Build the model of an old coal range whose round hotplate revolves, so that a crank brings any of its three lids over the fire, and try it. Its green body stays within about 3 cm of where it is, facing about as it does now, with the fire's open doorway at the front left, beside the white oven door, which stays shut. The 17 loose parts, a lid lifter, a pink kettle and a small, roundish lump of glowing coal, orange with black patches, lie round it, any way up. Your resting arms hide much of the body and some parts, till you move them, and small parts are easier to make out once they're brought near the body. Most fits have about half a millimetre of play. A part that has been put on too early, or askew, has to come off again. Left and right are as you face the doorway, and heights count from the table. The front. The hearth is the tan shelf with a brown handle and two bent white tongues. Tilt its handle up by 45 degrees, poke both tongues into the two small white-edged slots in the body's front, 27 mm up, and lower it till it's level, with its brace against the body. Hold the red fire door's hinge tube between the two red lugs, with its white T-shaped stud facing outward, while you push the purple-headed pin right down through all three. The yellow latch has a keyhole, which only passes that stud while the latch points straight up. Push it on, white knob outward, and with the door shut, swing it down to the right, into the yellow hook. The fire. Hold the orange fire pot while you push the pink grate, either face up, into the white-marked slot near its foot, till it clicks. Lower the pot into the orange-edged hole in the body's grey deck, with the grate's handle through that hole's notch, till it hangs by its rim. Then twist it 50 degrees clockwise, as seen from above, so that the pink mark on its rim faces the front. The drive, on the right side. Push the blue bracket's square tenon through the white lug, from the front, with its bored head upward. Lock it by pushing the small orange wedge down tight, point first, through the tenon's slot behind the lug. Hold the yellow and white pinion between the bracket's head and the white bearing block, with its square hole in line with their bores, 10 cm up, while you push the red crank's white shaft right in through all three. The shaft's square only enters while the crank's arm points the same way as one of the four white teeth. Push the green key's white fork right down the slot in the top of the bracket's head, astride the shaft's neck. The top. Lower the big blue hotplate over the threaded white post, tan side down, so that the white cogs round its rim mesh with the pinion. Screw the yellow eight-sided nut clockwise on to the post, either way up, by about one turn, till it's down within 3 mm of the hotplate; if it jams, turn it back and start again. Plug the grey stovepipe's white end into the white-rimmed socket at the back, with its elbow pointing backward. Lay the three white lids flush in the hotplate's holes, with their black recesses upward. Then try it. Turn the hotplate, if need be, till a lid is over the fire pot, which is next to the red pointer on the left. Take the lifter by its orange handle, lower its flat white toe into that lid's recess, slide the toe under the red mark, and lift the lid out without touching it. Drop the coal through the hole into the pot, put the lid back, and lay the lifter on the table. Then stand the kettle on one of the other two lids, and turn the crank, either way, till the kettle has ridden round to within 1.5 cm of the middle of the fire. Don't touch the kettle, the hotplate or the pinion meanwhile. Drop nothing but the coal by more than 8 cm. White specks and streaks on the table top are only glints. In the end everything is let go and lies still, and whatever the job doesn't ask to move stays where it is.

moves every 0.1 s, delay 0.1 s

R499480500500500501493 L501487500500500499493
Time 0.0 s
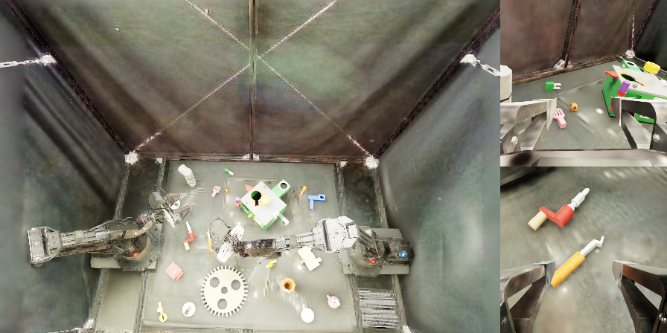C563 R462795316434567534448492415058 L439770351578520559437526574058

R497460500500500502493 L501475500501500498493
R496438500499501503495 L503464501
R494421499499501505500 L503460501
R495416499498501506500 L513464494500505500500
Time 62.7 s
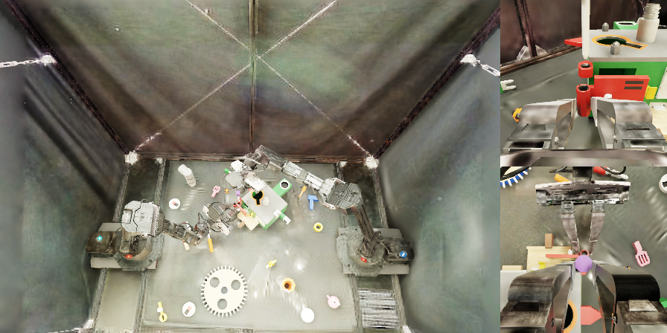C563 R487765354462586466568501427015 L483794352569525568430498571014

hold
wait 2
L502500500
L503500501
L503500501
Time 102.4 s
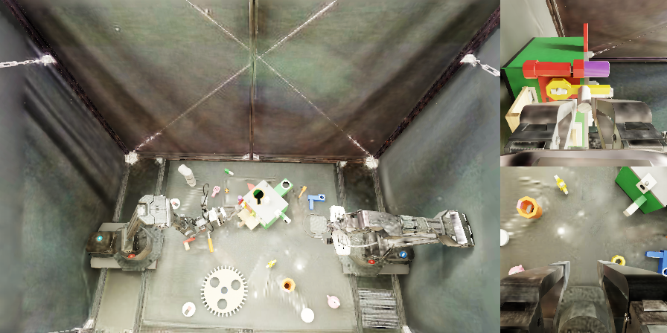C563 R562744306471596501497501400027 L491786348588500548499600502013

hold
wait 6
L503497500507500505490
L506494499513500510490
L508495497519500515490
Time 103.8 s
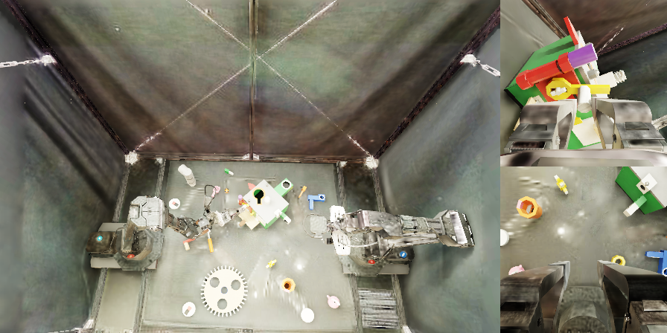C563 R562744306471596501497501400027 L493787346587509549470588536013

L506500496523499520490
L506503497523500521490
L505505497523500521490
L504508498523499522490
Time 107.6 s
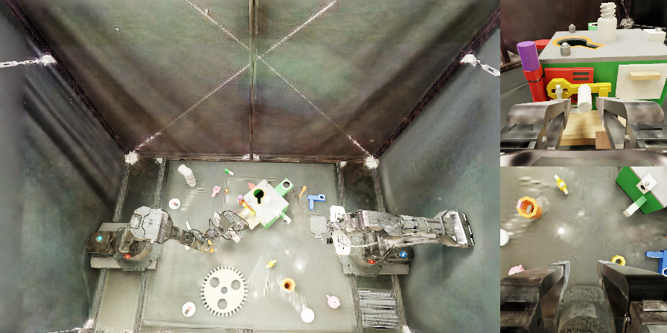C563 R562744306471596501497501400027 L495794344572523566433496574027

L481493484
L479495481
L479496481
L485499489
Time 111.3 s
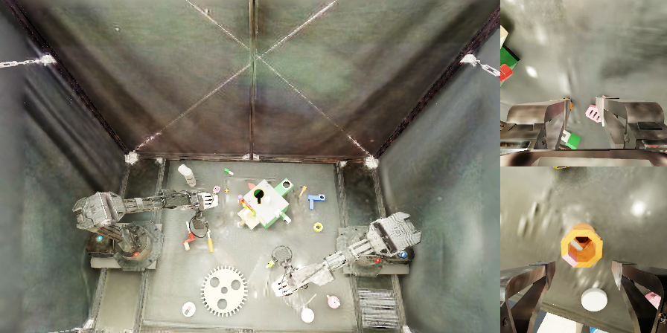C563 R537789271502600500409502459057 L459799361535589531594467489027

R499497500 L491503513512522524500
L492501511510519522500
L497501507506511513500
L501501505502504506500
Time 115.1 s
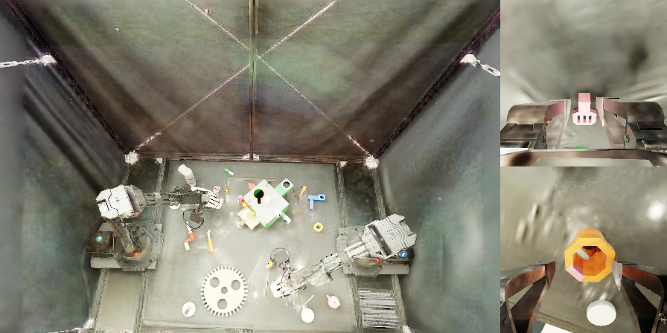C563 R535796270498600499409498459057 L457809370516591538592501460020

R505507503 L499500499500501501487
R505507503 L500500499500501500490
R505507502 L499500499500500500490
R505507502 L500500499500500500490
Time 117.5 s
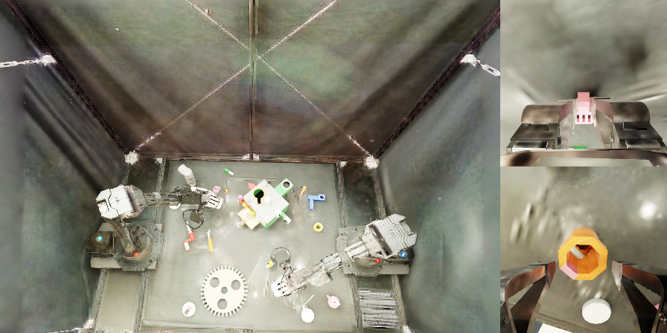C563 R537794271501600500409501459057 L457809370516591538591501460012

R500459500500500501500
R499472500
R498484500
R496491499
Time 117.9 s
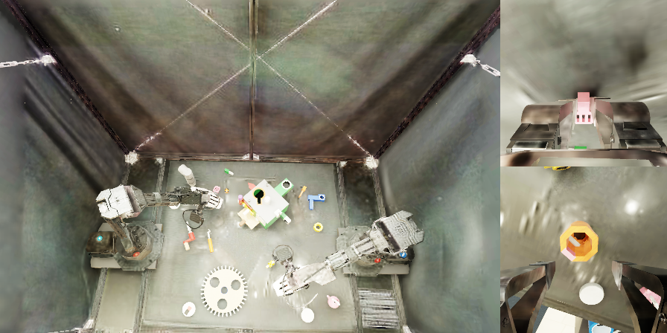C563 R538785271503600501409503459057 L457809370516591538591501460012

R496493499
R496493499
R496493499
R497494499
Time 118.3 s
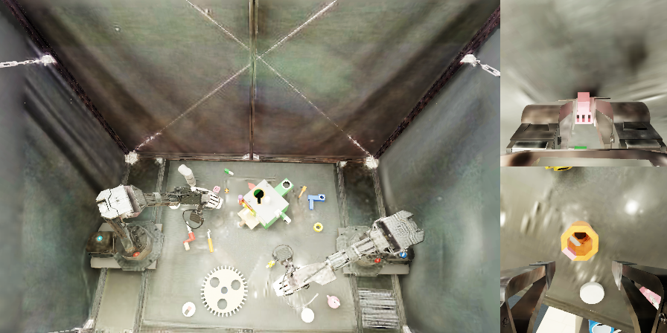C563 R537784271502600501409502459057 L457809370516591538591501460012

R498497499
R499498499
hold
hold
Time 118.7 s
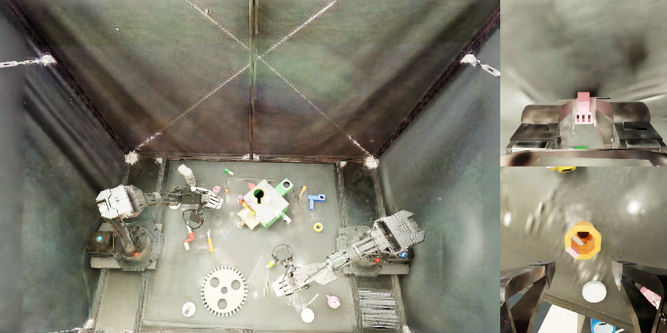C563 R536783271501600500409501459057 L457809370516591538591501460012

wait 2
R507491508499492501500
R514481517499483502500
R522473529500474503500
R527470537501470504500
R529468540502468505500
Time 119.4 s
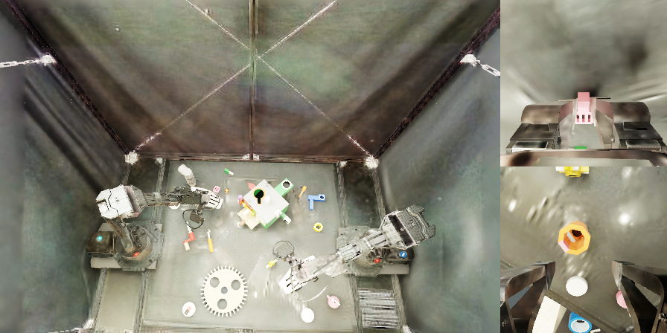C563 R541774276496600499422496438057 L457809370516591538591501460012

R530467540502467506500
R530468540504468507500
R530468540504469509500
R528465539506470510500
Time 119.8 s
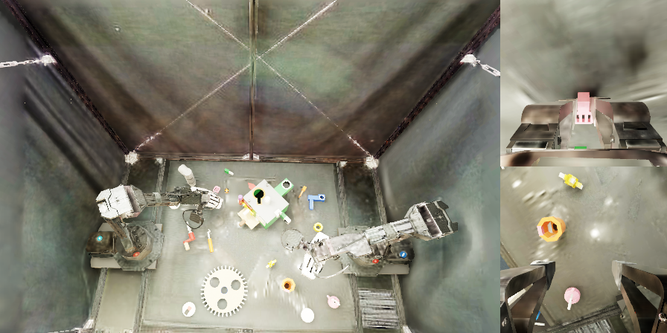C563 R550759290485599498456491411057 L457809370516591538591501460012

R527464539508472511500
R523472534509476509500
R519479529508481506500
R510491517505489502500
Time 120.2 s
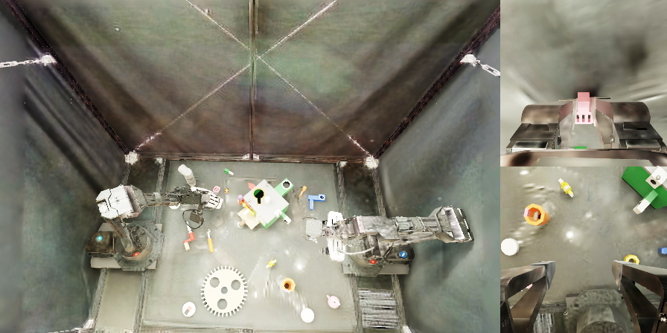C563 R560746303471596500491498400057 L457809370516591538591501460012

R502498507501497500500
R498503501
R497504500
R496504500
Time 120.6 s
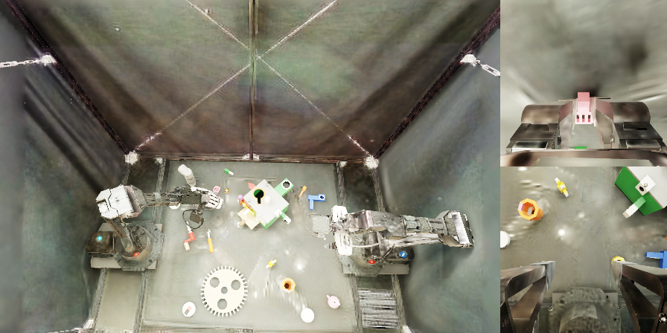C563 R563743306468595502496500400057 L457809370516591538591501460012

R496505500
R497505500
R497502500
hold
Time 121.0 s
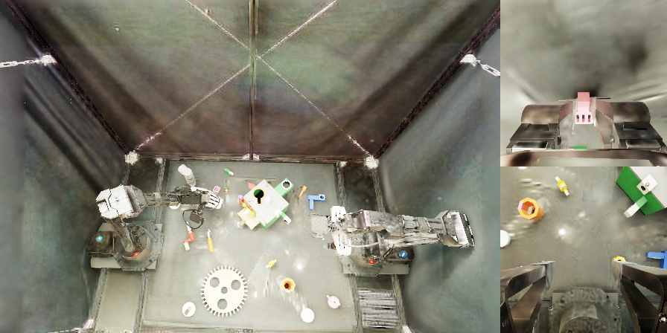C563 R562744306470595501497500400057 L457809370516591538591501460012

hold
hold
hold
hold
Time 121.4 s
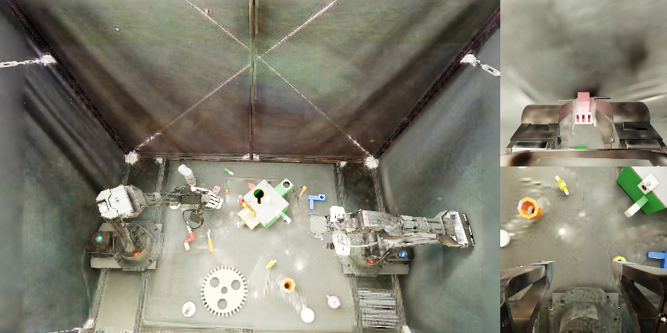C563 R562744306470595501497500400057 L457809370516591538591501460012

R494513491497506495500 L502489501500500499490
R488527483493512490500 L505477502501500498490
R481541472490520486500 L506470497500496492490
R479548466488525484500 L508468492499493487490
R477549463489528484500 L514469484496488478490
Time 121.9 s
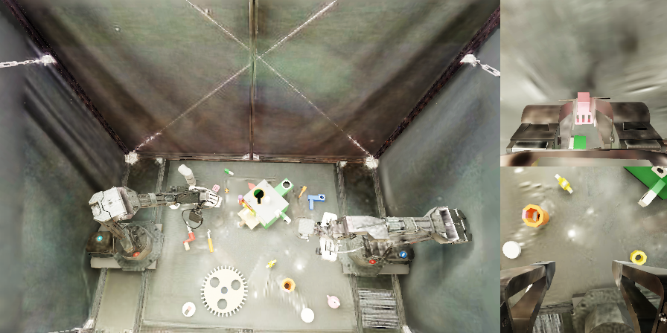C563 R556753300480598496477492403057 L457803369519591538593496462012

R475547462491529485500 L518470479494484471490
R476547462493530485500 L522471476491483467490
R476546463494531485500 L522471475489484466490
R475544464496532486500 L523470476487485467490
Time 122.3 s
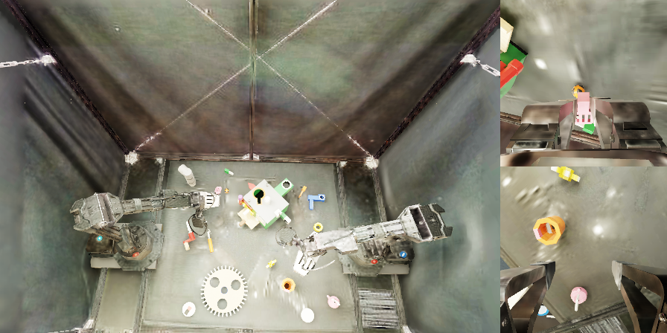C563 R546770287496599490440490421057 L462793361542583536591462483012

R475544464497533487500 L523470475485485467490
R480537468498529490500 L523471475481486468490
R484529472499524493500 L523470474480488468490
R492516483499514496500 L523470474477489469490
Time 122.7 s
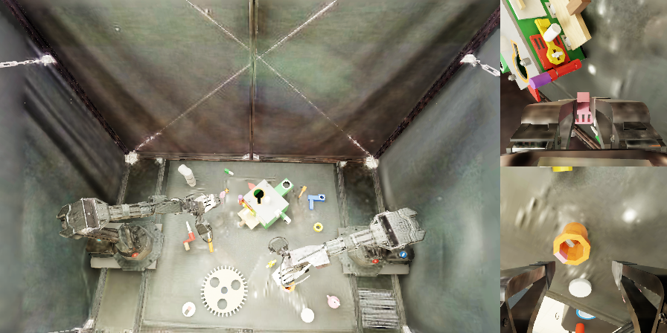C563 R537786276507599485412499452057 L470783352566568530569429510012

R497505492500505499500 L523470475475489470490
R500498497 L523470475474493472490
R501496498 L523469475473494473490
R502496498 L523473474471496475490
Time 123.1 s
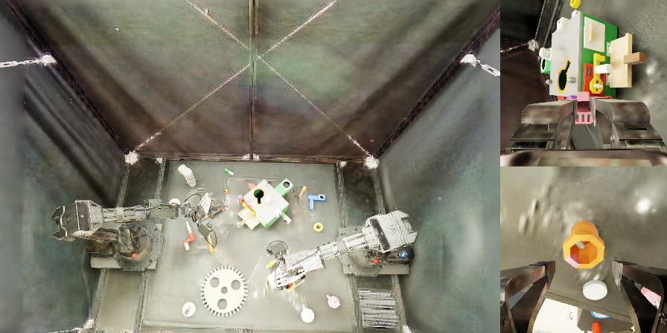C563 R535789273508598484409501459057 L477773343584550522537418544012

R503497499 L524477473469497477490
R503497499 L525474474468499478490
R502496500 L526470476468500478490
R501497500 L526468475468501479490
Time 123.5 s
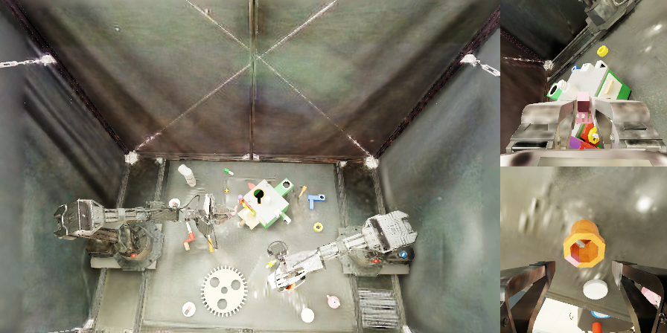C563 R535789272508598484409501459057 L485765333595530509514435575012

R501498500 L526466476467502479490
L526465475466505480490
L525465476466506480490
L525466476466508482490
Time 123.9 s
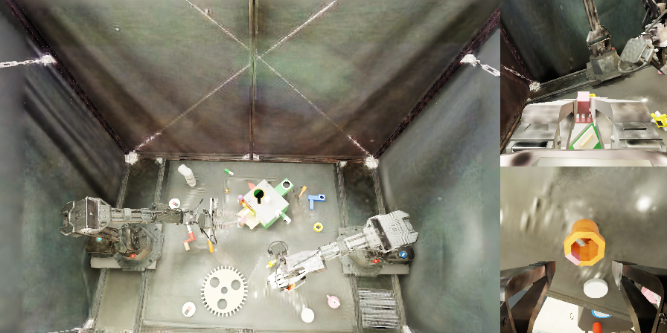C563 R535788272507599484409500459057 L492755324600509498505471596012

L525466475466510483490
L521468479470510485490
L517470481474509486490
L511479489485505491490
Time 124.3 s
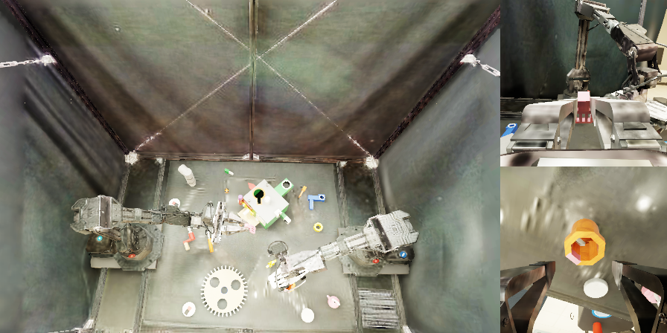C563 R535788272507599484409500459057 L498745315599489487514511598012

R502501501 L507488496495502495490
L505492501499500497490
L505494501
L505494502
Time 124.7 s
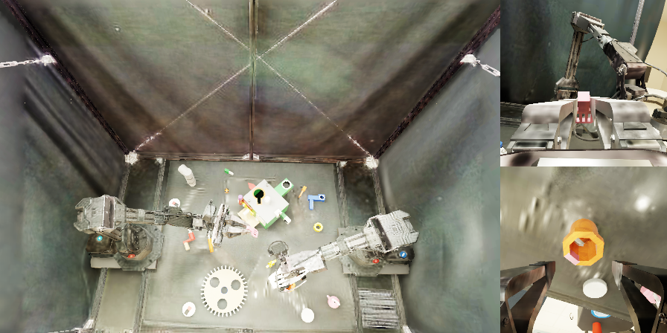C563 R536788273507599484409500459057 L499742312597483485518519596012

L505494501
L503495502
L501497501
L501499500
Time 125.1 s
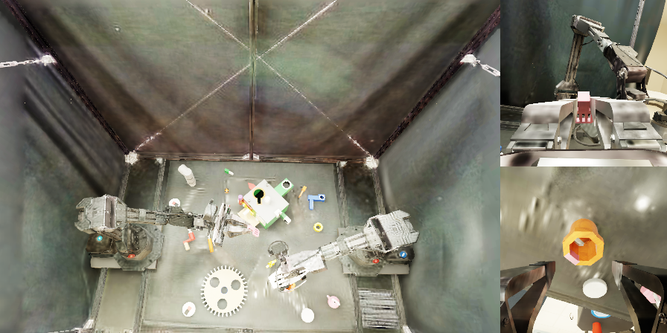C563 R536788273507599484409500459057 L500741313597482485518519596012

hold
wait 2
R502510499500500499500
R504520499500500498500
R504528497
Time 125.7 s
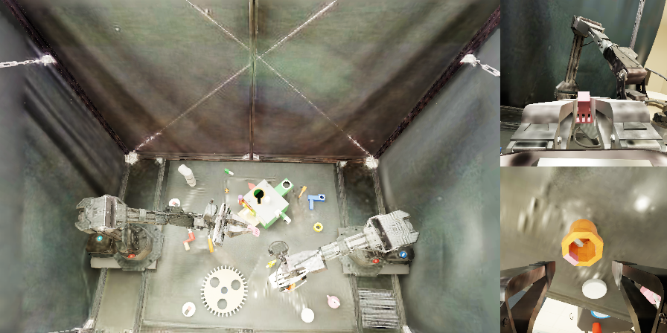C563 R536789273507599484409500460057 L500741313597482485518519596012

R504531496
R501523495
R499515495500499500500
R499509496
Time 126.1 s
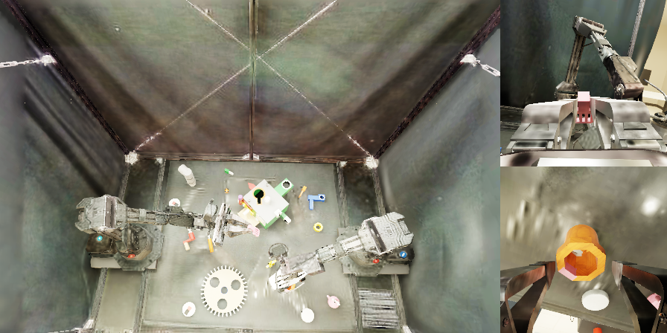C563 R536796272508598484408501460057 L500741313597482485518519596012

R501507497
R502506498
R503506499
R502506499
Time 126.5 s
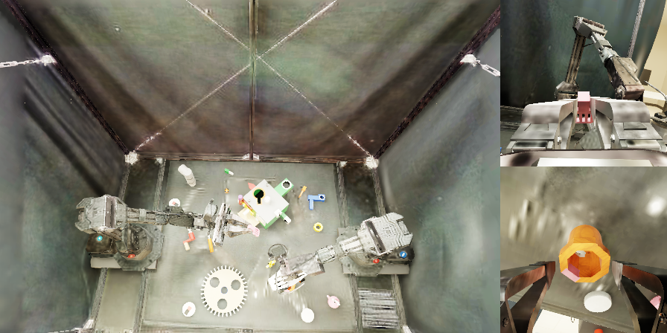C563 R536797271507599484408500460057 L500741313597482485518519596012

R502504499
R501502499
hold
hold
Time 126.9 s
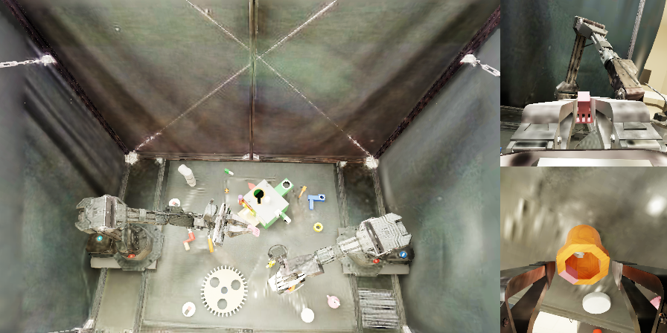C563 R536798271508598485409501459057 L500741313597482485518519596012

R500500500500500500460
R500500500500500500460
R500500500500500500460
R500500501500501500460
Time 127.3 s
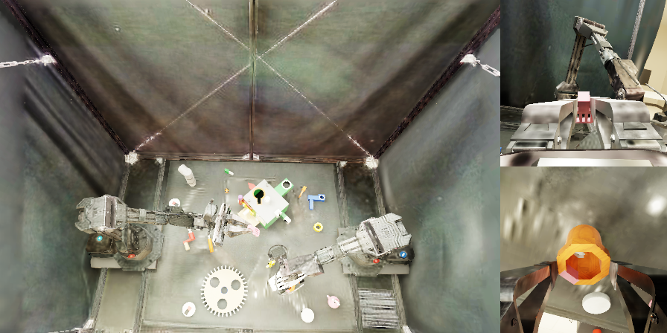C563 R536798271508598485409501459049 L500741313597482485518519596012

R500500500500500500460
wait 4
R498489500499500501490
R496479499499500502490
R496470504498506504490
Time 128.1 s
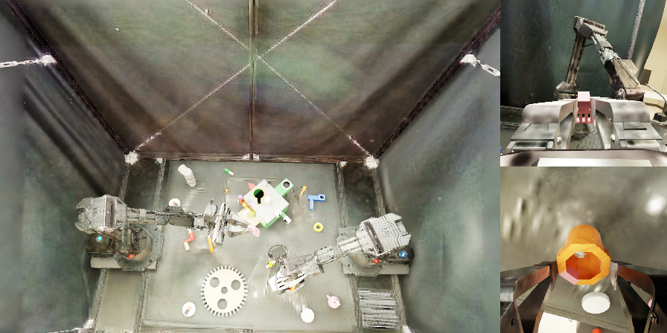C563 R537798271509598485409502459049 L500741313597482485518519596012

R495465509496511507490
R490463517493521512490
R488464524491528514490
R485464528489532517490
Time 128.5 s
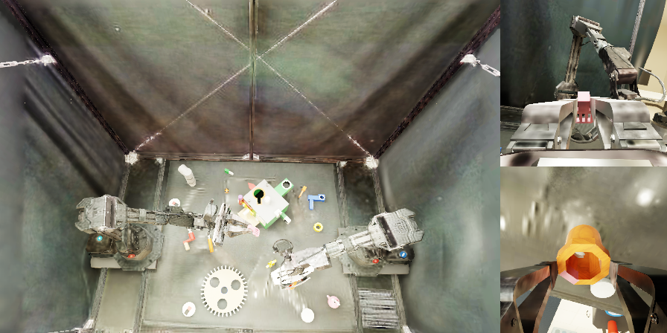C563 R536788274498598479404492474049 L500741313597481485518519596012

R485464528488533518490
R484464529487533518490
R485465530487533518490
R485464531487533518490
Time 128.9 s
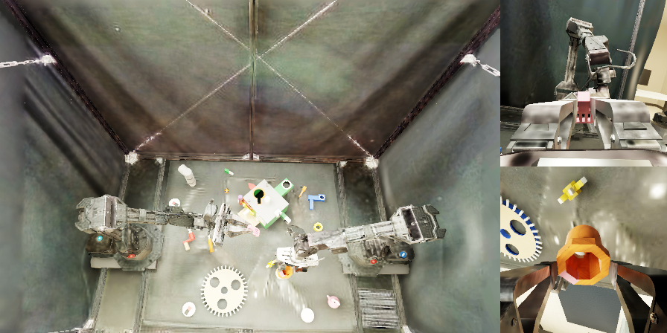C563 R531776283468591472405471515049 L500741313597481485518519596012

R485464531486532518490
R484463532486531518490
R484462533485531519490
R484461534484531519490
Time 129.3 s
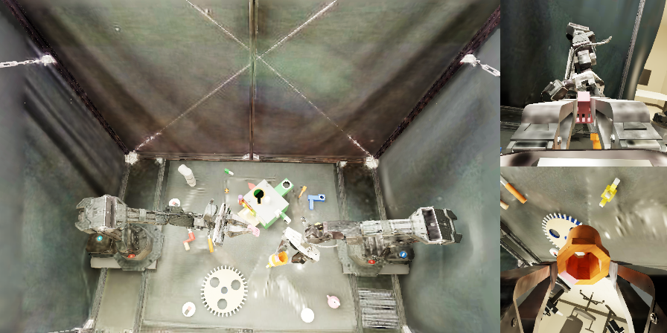C563 R526764294439576476427459555049 L500741313597481485518519596012

R484461535483530519490
R485466532485526516490
R486470529487523514490
R491482518492514508490
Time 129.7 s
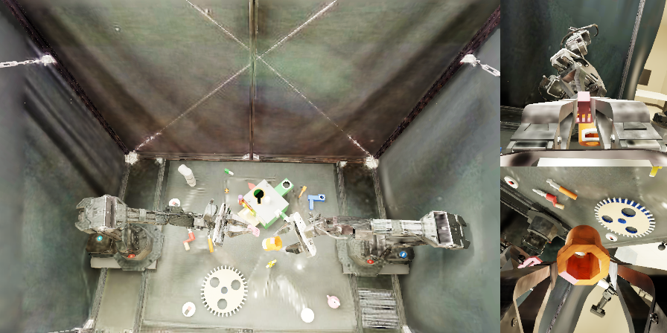C563 R521752304419557488460461583049 L500741313597481485518519596012

R495491510497506504490
R497497505
R498498504
R498498504
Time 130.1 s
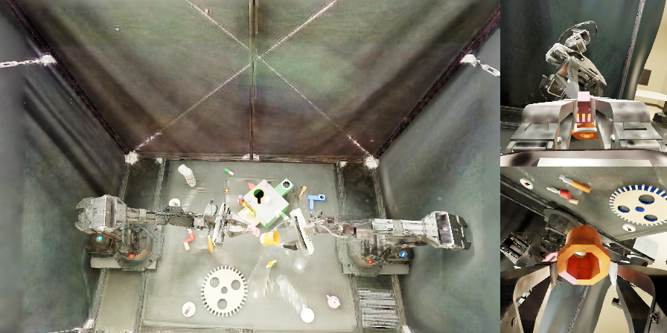C563 R520749307415553491468463588049 L500741313597481485518519596012

R498498504
R498498503
R499499502
R499498501
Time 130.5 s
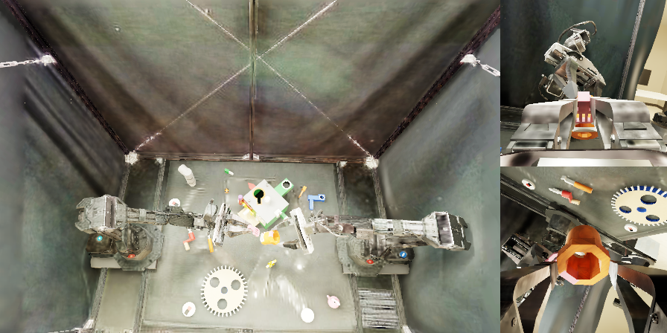C563 R520749308415552492469463588049 L500741313597481485518519596012

hold
hold
hold
hold
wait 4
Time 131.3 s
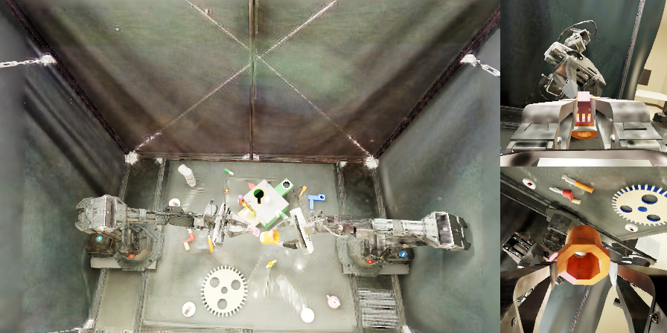C563 R520748308415552492469463588049 L500741313597482485518519596012

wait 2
L502501499
L504501497499500499490
L504501497
L502499498
L501498500
hold
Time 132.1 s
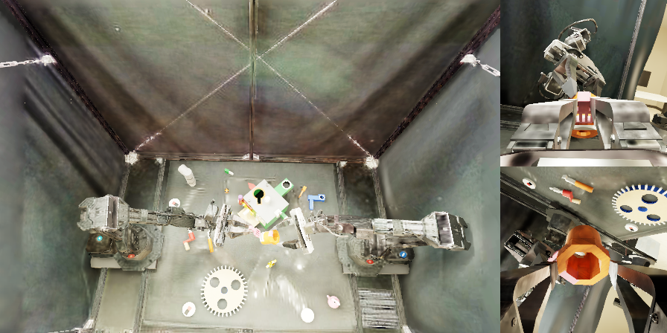C563 R520748308415552492469463588049 L501742312597481486518521596012

L501498499
L501498499
L501498500
hold
hold
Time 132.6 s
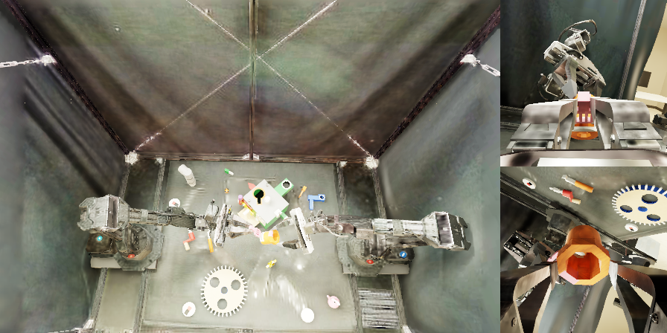C563 R520748308415552492469463588049 L502741312597481486518520596012

hold
L501501499
L502502499
L502502499
L503502499
L502502500
L501502499501500501490
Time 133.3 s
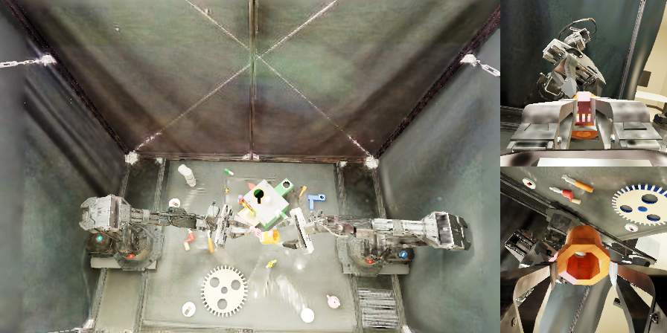C563 R520748308415552492469463588049 L502742312597481486518520596012

L501502500
L501502500
L501502499
hold
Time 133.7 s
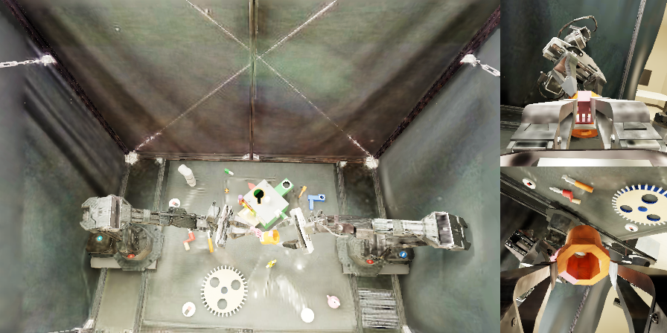C563 R520748308415552492469463588049 L503743312597481486518519596012

L501502499
hold
L502502499
L501502499
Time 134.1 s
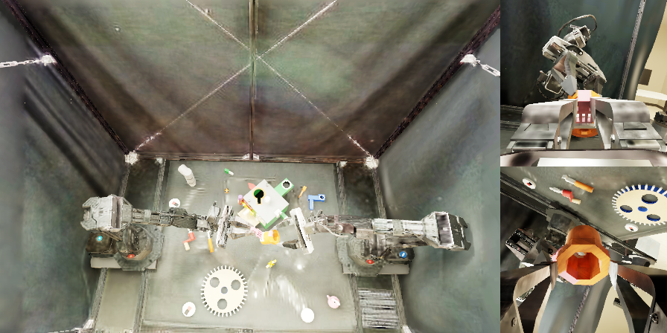C563 R520748308415552492469463588049 L503743312597482486518519596012

L501502499
L501502499
L502502499
L502503499
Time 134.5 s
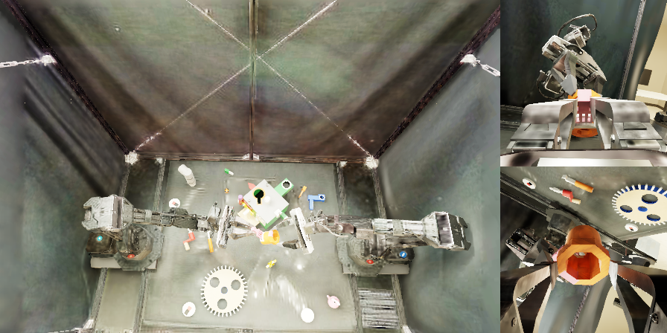C563 R520748308415552492469463588049 L504743312597481486518519596012

L503503499
L503504499
L502502498
L500501498500500499490
